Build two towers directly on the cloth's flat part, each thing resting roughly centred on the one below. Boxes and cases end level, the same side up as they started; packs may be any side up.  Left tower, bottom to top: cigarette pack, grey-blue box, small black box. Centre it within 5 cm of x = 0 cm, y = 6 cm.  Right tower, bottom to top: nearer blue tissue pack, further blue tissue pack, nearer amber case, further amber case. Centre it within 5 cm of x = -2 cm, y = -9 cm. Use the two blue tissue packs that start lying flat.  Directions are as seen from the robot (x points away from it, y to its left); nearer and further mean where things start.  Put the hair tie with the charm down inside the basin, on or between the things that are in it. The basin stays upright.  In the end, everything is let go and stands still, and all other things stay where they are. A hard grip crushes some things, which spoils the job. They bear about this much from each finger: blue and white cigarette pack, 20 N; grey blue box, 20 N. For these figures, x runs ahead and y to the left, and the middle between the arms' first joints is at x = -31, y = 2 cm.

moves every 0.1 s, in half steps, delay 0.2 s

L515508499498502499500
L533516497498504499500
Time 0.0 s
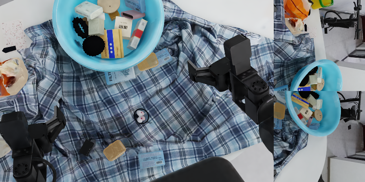C578 R540718323461559571588503547107e592712219 L434719286484559579598500520106e458712173

L560528494496508501489
L577538492494510500489e486482463
L601548492492516499480e476482466
L611558487490518498486
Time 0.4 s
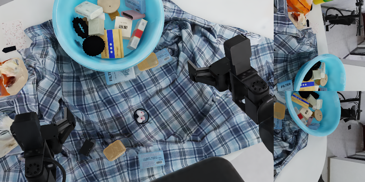C578 R540718323461559571588503547107e592712219 L442723286486560579599501517102e459711170

L620560486488520498478
L622560486488522498485
L619558489490522498484e484504514
L618558491490520498491e490510522
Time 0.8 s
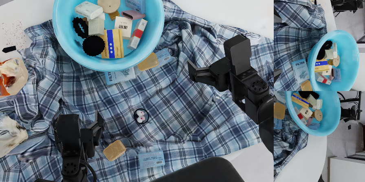C578 R540718323461559571588503547107e592712219 L461732284494564576600501507082e456708165

L615560493490520498495
L611558493490518498500
L592554497492514499500
L578550502494512500500
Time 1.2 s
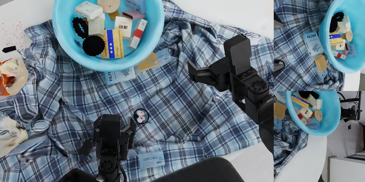C578 R540718323461559571588503547107e592712219 L486745282506570571600500492066e455710169

L549542507497508501500
L529534508
L511520504
L506508500e493502508
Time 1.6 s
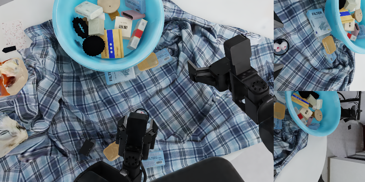C578 R540718323461559571588503547107e592712219 L499754282511573568599500485066e458712174

L501500503e493502508
hold
hold
hold
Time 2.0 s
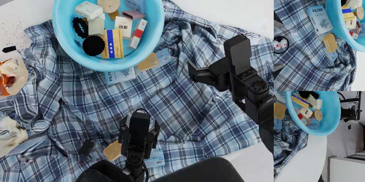C578 R540718323461559571588503547107e592712219 L501756283511573568599500484066e457713175

hold
L499516508498498499500
L501534515
L502548524500494500500
L503554527500492500500
L505550521
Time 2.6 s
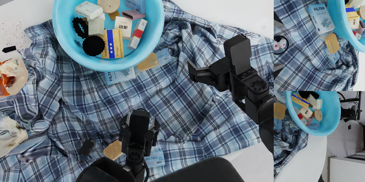C578 R540718323461559571588503547107e592712219 L501759284511573567599499485066e457713176

L502542518e489506526
L502528513499500502494e483504524
L498520510501500503494
L501506504502500501488
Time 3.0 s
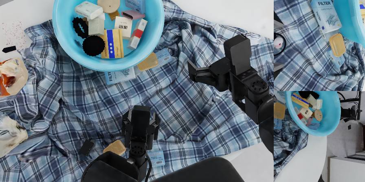C578 R540718323461559571588503547107e592712219 L501770289508573568599499489065e459715180

L499500496500500500488
L499494496500500500488
L499494496500500500488e484498503
L499496497500500500488e485500505
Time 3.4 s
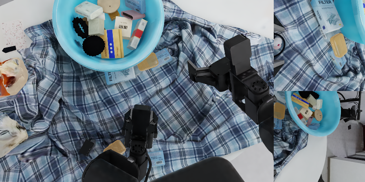C578 R540718323461559571588503547107e592712219 L501771290508573568599500489052e457715181

L497496501500500500488
L500496500500500500488
L499498502500500500488
L499498502500500500488
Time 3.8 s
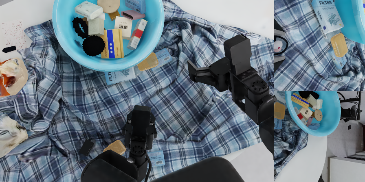C578 R540718323461559571588503547107e592712219 L501771289508573568599500489037e456715182

L500500500500500500488
L500500500500500500488
L500500500500500500488
L500500500500500500488
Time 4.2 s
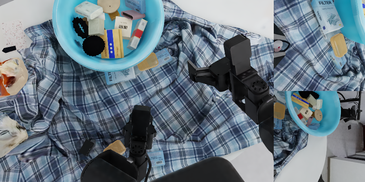C578 R540718323461559571588503547107e592712219 L501771289508573568599500489022e456715182

L500500500500500500494
L500500500500500500494
L500500500500500500494
L500500500500500500504
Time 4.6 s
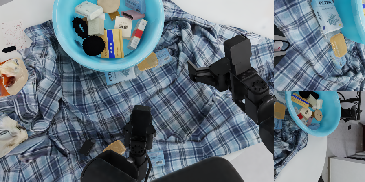C578 R540718323461559571588503547107e592712219 L501771289508573568599500489021e456715182

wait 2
L499480502
L499460502
L495426515
L490406522
L478390549504502499500
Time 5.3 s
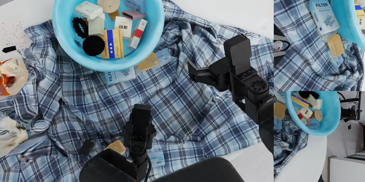C578 R540718323461559571588503547107e592712219 L501765289508574567599500488021e456715183

L467388569e509514582
L452398593504502499500e502510611
L444412608
L439434616504502501500
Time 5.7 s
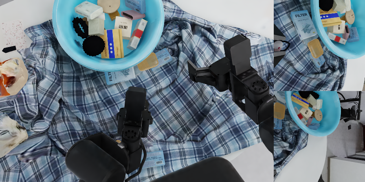C578 R540718323461559571588503547107e592712219 L497746298510574566599499486021e458717194

L441448621502504501500e461476626
L438470624e434464619
L433484627501502503500
L449510605
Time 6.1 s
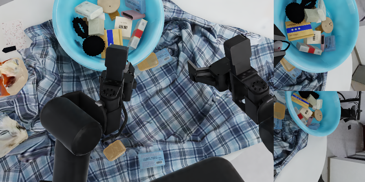C578 R540718323461559571588503547107e592712219 L487734320512573567599499483021e455714217

L461526590
L480540555499502502500e456470533
L488538532e464478519
L494526511
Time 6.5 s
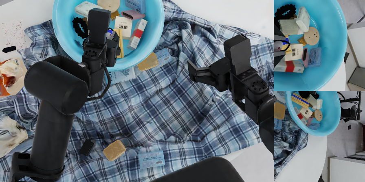C578 R540718323461559571588503547107e592712219 L478736340513573567598499482021e444707232

L501510503
hold
hold
hold
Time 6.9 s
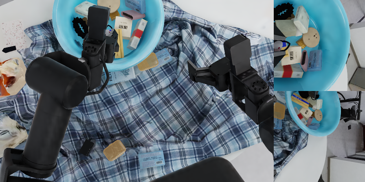C578 R540718323461559571588503547107e592712219 L478740342513573567598500481021e440704234

L501514504
L501528509
L502540511
L502542513
L502536511e493492508
L504530508e491492507
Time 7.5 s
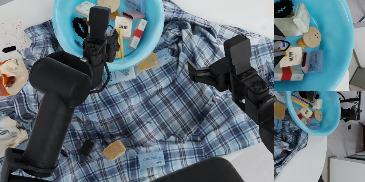C578 R540718323461559571588503547107e592712219 L478746345513573567598500481021e440704234

L498522506
L499518502
L500508500500502500535
L500504500500502500535
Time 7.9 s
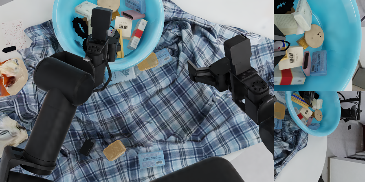C578 R540718323461559571588503547107e592712219 L478751346513573567598500481021e440703236

L497500501500500500526
L500500500500500500508
hold
hold
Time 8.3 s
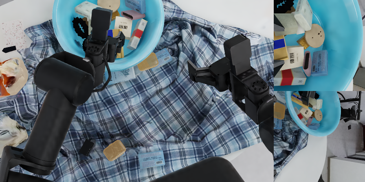C578 R540718323461559571588503547107e592712219 L478752346514573567598500480054e439703236

L498482493
L498464489
L499440474504492495512
L500426458507486492512
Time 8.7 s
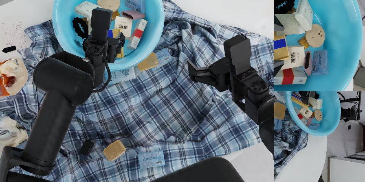C578 R540718323461559571588503547107e592712219 L478750345513573566598500480054e439704234

L507440428509482486526
L512456409512478483519
L517502389514474479534e510542359
L521530382514472478525e512530336
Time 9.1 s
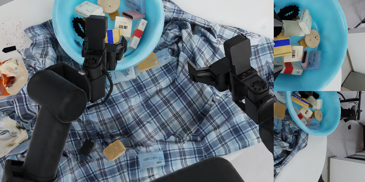C578 R540718323461559571588503547107e592712219 L478737335510569572599495491075e440708224

L523570383509474480518
L529586396510474478506
L525594430508480484500
L522596457505486487500
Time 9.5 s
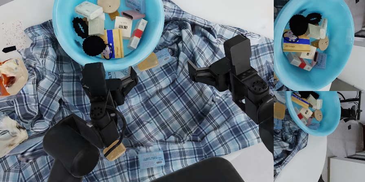C578 R540718323461559571588503547107e592712219 L481742315504558581597480510106e444714197

L513568494501492492500
L509548510
L501516515
L500506506
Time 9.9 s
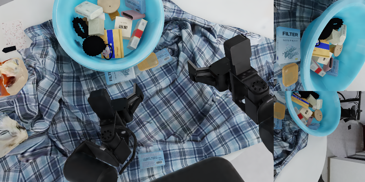C578 R540718323461559571588503547107e592712219 L484758309501555583594472518106e450714185

hold
hold
hold
hold
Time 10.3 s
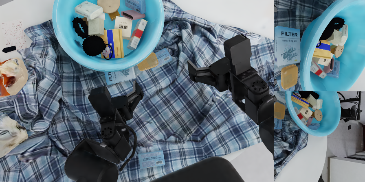C578 R540718323461559571588503547107e592712219 L484759311501555583594472518106e451715187

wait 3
L500508513
L499516527
L498524540
L498528548
L500526542
L500522536e493502544
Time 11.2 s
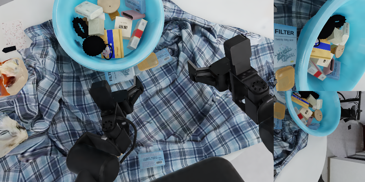C578 R540718323461559571588503547107e592712219 L484763316501555583594472518106e453716192

L499516525500500500494e485498535
L496512518499500502494
L497508508499500502488
L501504503500500500488
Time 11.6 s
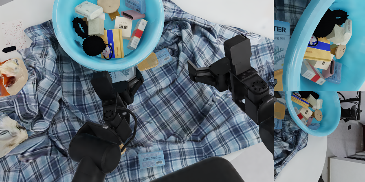C578 R540718323461559571588503547107e592712219 L484767323501555584594472518105e453716199

L500500500500500500488
L500500500500500500488e487498506
L500500500500500500488e487498506
L498500499500500500488
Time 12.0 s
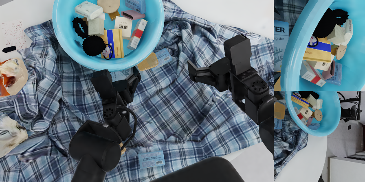C578 R540718323461559571588503547107e592712219 L484768324501555583594472518089e452716200

L498502499500500500488
L500502500500500500488
L500502500500500500494
L501492485499500502494
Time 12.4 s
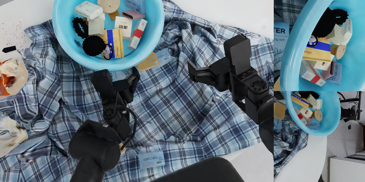C578 R540718323461559571588503547107e592712219 L484767324501555584594472518085e451716201

L500482470497500501494
L506474441497504508504
L506472419495508515500
L509474397492514523500
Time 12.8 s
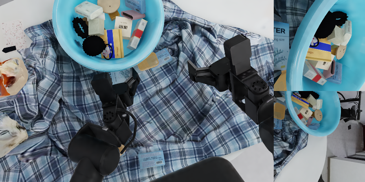C578 R540718323461559571588503547107e592712219 L484765319500556583595474518085e449715197

L508470388490516528500
L507474398491512524500
L504476417494510517500
L503494446496508511500
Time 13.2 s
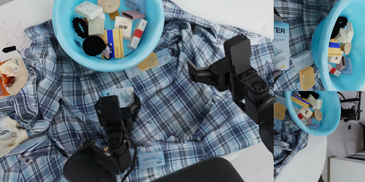C578 R540718323461559571588503547107e592712219 L484761300496561579599492511085e441712186

L501508468497504508500
L500508487
L499502496
hold
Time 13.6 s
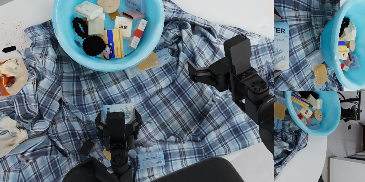C578 R540718323461559571588503547107e592712219 L484760290494563578600500507085e437709181

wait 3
L501512503
L500524506
L501536509
L500538513
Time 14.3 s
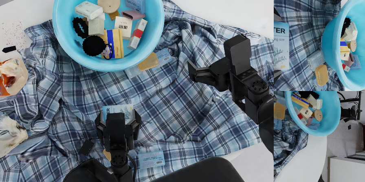C578 R540718323461559571588503547107e592712219 L484761290494563578600500507085e437709181

L503534510
L502528507
L502520505
L501514504
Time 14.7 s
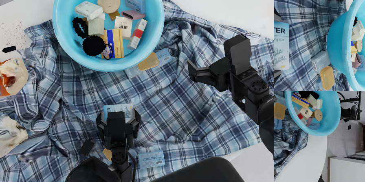C578 R540718323461559571588503547107e592712219 L484768291494563577600500507085e439710182

L503506503501502498522
L501500503501502498522
L500500500500500500517
L502500501500500500505
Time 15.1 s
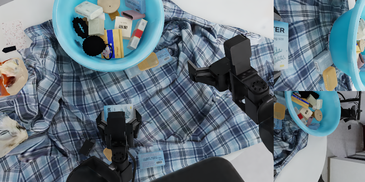C578 R540718323461559571588503547107e592712219 L484771292495563577600500507088e439711183

hold
hold
R489512496 L498484499
R479526493502502501500 L492470497
R461552484502504501492 L472450490500502500500
